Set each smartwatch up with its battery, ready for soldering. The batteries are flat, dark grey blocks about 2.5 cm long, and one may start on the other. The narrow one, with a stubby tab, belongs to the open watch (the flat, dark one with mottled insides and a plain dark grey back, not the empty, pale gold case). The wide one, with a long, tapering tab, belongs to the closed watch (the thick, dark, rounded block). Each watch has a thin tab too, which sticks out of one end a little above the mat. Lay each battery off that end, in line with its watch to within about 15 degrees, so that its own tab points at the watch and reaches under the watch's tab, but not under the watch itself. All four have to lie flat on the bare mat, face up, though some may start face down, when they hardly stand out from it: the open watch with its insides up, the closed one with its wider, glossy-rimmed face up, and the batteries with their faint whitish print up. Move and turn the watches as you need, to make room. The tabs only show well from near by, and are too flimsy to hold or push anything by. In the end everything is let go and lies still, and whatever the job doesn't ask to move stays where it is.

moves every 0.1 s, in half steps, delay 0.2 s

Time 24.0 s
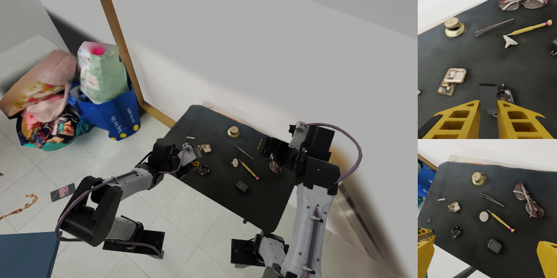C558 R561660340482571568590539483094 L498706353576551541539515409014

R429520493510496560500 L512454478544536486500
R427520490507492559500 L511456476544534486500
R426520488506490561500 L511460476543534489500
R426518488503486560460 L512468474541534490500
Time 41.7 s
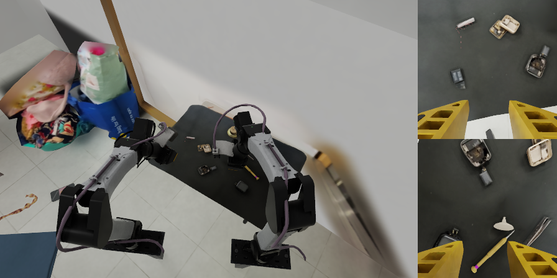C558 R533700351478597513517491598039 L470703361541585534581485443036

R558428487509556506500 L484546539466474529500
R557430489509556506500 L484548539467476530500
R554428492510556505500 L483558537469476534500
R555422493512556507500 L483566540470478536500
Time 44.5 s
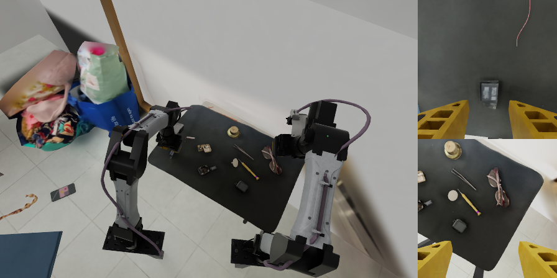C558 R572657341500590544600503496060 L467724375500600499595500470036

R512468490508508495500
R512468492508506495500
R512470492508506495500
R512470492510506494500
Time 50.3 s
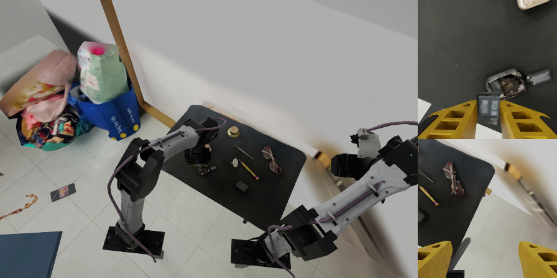C558 R610652324504587548600501491060 L501717353502600501600498507019

L560484478499462498500
L573484473499458498500
L557484482501466497500
L556484483502462496500
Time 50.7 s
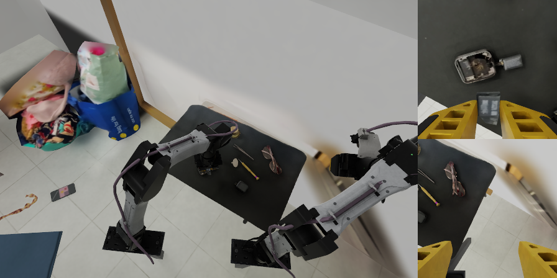C558 R610652324503587548600501491060 L511717348501600500598498520019

L563484479502460499500
L574482474500456500500
L581484467502454499500
L580484470502450499500
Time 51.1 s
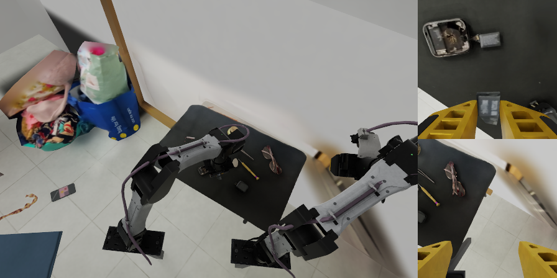C558 R610652324503587548600501491060 L521717342501600499594499534019

L574484471502450499500
L574486471502450499500
L574486471502450499500
L571488474502452499500
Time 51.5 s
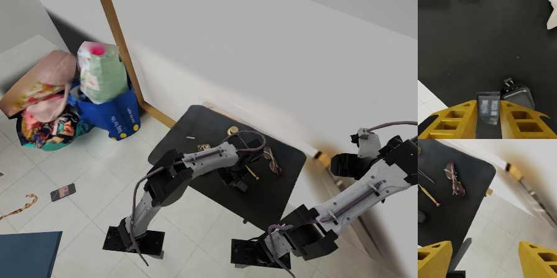C558 R610652324503587548600502491060 L534717335500600499586501551019

L546488487503464498500
L533498493502468499500
L527504494502472499500
L528508496502474499500
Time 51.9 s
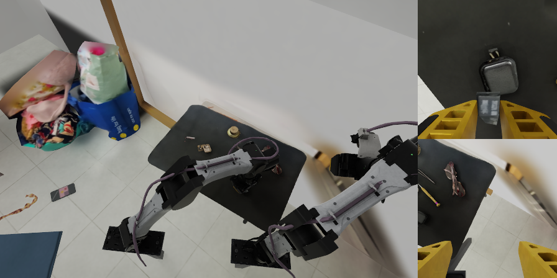C558 R610652324503587548600502490060 L543717330500600499577501564019

L526508493502478499500
L527502494503482498500
L525498498503484498500
L522498500503486498500
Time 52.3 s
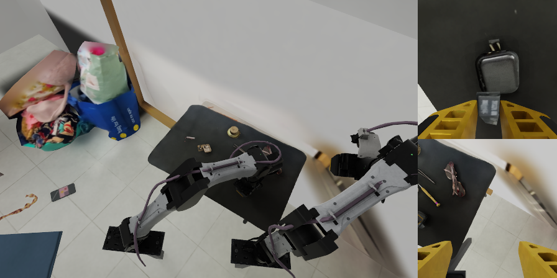C558 R610652324503587548600502490060 L546721328498600498571503570019

L520498501503486498500
L517498501503486498500
L520498501503488498500
L517492504503490498500
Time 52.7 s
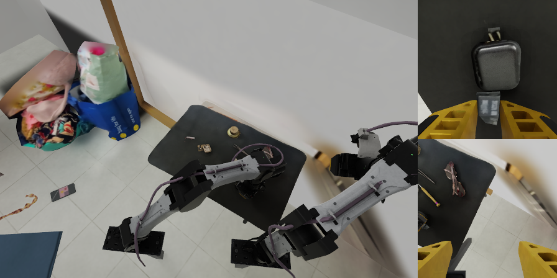C558 R610652324503587548600502490060 L548723327498600498568503574019

L513490506503492498500
L507488507503492498500
L505488508503494498500
L504486507503494498500
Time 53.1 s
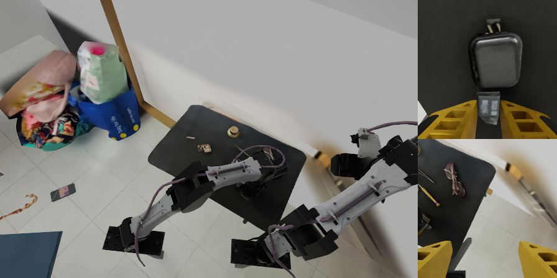C558 R610652324503588548600502490060 L550724327498600498566503575019

L504488507
L504488507
L503490505
L500494504
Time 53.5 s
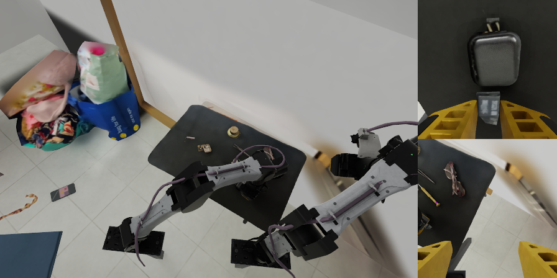C558 R610652324503588548600502490060 L550723327499600499565502576019

L499496503
hold
hold
hold
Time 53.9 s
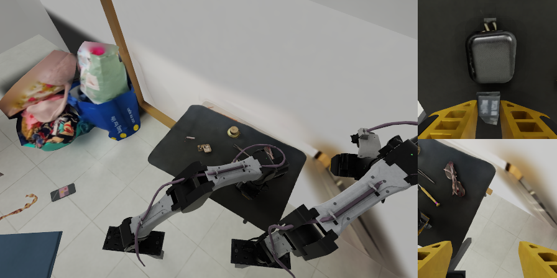C558 R610652324503588548600502490060 L550722327499600499564501577019

hold
L477500520
L455502541
L448502538
L441488552501498497500
L433490555
L427490556
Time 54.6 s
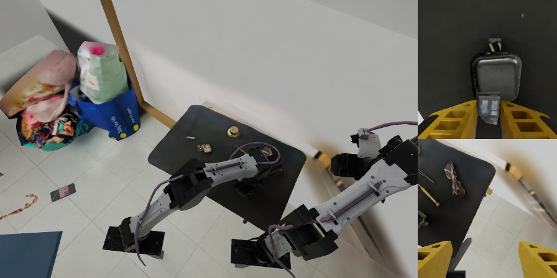C558 R610652324503588548600502490060 L544725332497600498563503578019

L443490541
L452500536501502497500
L459506529
L453510527
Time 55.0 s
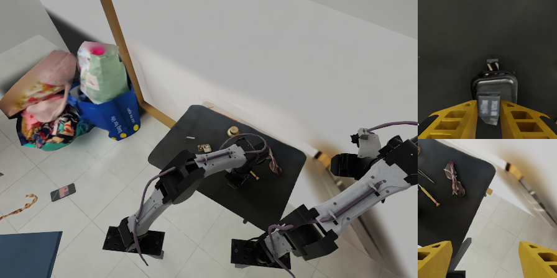C558 R610652324503588548600502490060 L536725340498600499561502579019

L452514526
L464522514
L475528502
L481534496499504506500
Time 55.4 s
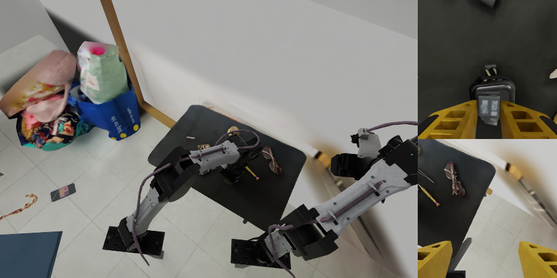C558 R610652324503588548600502490060 L533725344501600500561500579019

L481538493497502507500
L481540493497502507500
L486538490497502507500
L491540487497502507500
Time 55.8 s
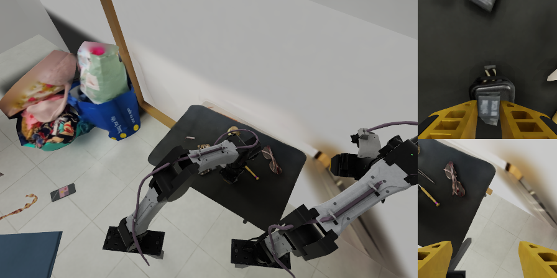C558 R610652324503588548600502490060 L533725344502600500561499579019

L493540485497502507500
L490538488497502507500
L490540488497502507500
L490540488496502505500
L490540488494502506500
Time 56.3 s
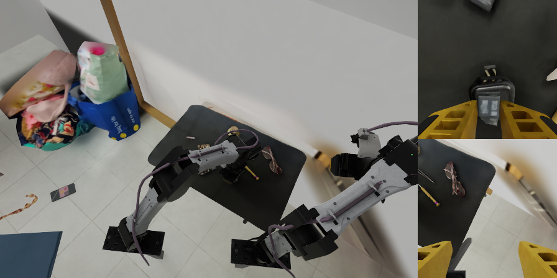C558 R610652324503588548600502490060 L533725344502600501562498579019

L490540488494502506500
L489540486494502506500
L489540486494502506500
L487538487494502506500
L487538487494502506500
L487538487494502506500
L487538487495502508500
L487538487495500508500
L487538487494500506500
L500500500500500500500
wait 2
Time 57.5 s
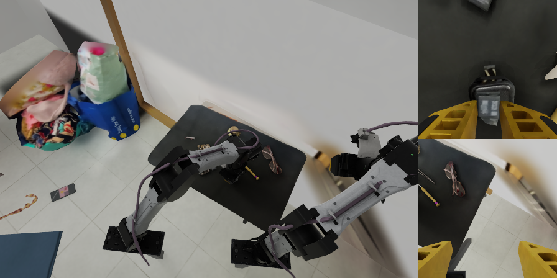C558 R610652324503588548600502490060 L533725344502600501562498579019

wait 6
L500480500502500496500
L501458502506500491500
L501458502506500491500
L500460500505500492500
L501460502505500492500
L501462502505500492500
L503462501505500492500
L503462501505500492500
L501466502505500492500
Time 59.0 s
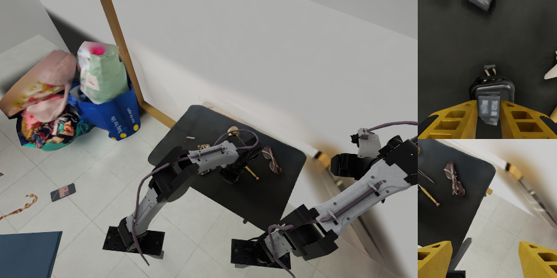C558 R610652324503588548600502490060 L533724344503600502562497579019

L500480500
L499494498
L499504498
L499504498
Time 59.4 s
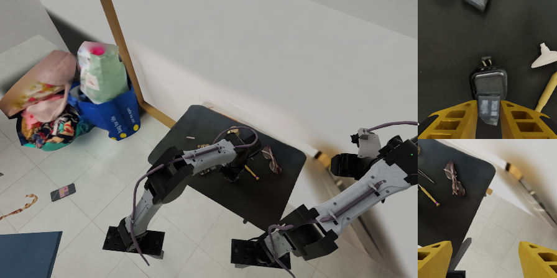C558 R610652324503588548600502490060 L533719344506600504561493579019

hold
hold
hold
L473500513498496504500
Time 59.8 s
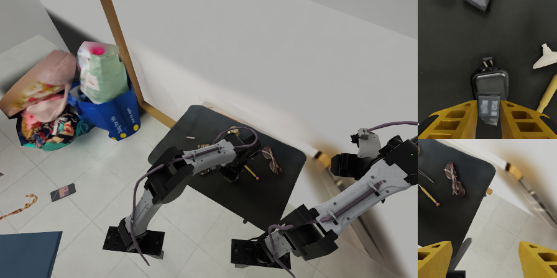C558 R610652324503588548600502490060 L533719344506600504561493579019

L444500524495492508500
L447498525495492508500
L435500532494492506500
L430506528493492507500
L437506521493494507500
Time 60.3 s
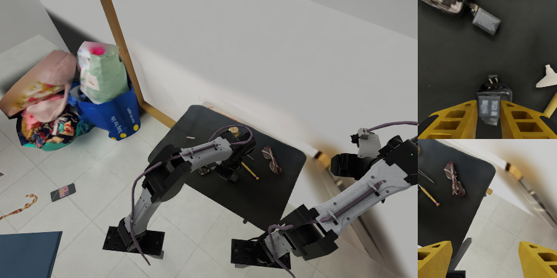C558 R610652324503588548600502490060 L526720347503600502558496582019

L461518513494498506500
L482528505
L490534499
L493540500
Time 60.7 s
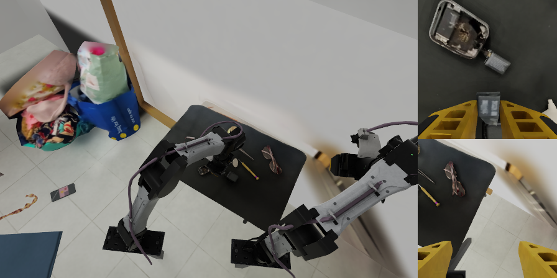C558 R610652324503588548600502490060 L519723350500600500555500584019

L493540500
L496540500
L501534502495502503500
L503534501494502506500
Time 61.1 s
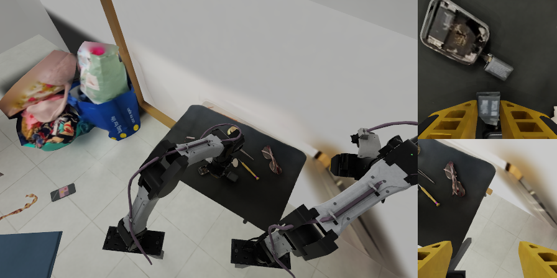C558 R610652324503588548600502490060 L520726350501600501555498584019

L507532500494504506500
L513526506495502503500
L519518514
L519516514
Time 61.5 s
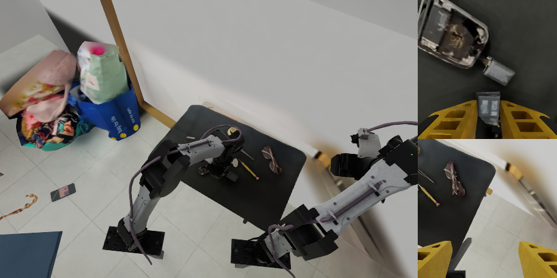C558 R610652324503588548600502490060 L520728350500600500555500584019

L513518509
L506520501495502503500
L503518501495502503500
L503518501495502503500
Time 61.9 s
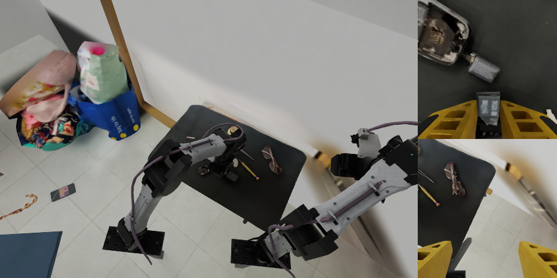C558 R610652324503588548600502490060 L522728352502600502555498584019

L503518501495502503500
L502516499495502503500
L502508499
hold
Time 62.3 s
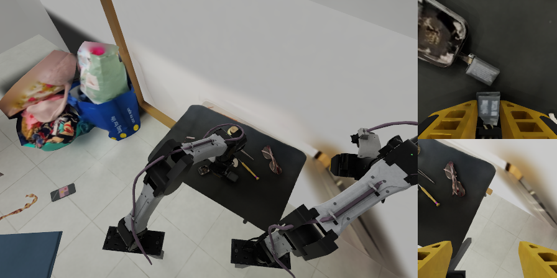C558 R610652324503588548600502490060 L522730352500600500555500583019

hold
hold
hold
hold
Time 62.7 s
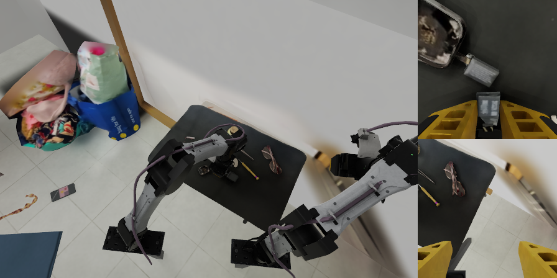C558 R610652324503588548600502490060 L522730352500600499556501583019

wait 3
L500500500500500500525
L500500500500500500525
L500500500500500500514
hold
hold
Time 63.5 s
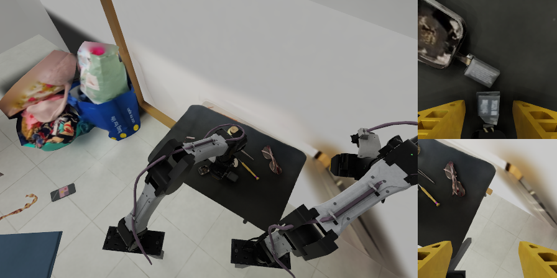C558 R610652324503588548600502490060 L522730352500600499556501583043

hold
L500486500503500498500
L500472500505500497500
L498452501509500492500
L499430503511500488500
L488396493517500482540
L479374482520500480540
L468362473521500477529
L464362470521500477512
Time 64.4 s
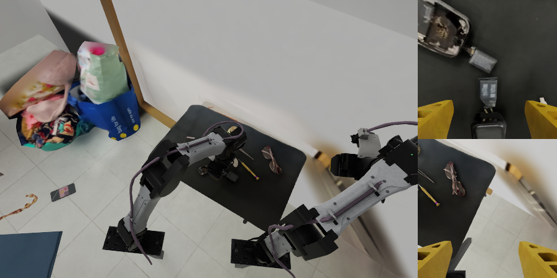C558 R610652324503588548600502490060 L521719351506600504556493583082

L473408477515500486505
L482454483507500493500
L485492488
L484502489
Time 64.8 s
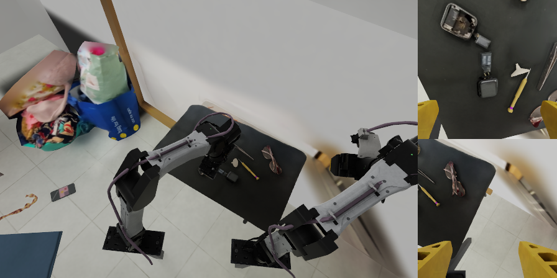C558 R610652324503588548600502490060 L519701349517598514554479581094

L487498491
L487498491
L491494494
L495490496
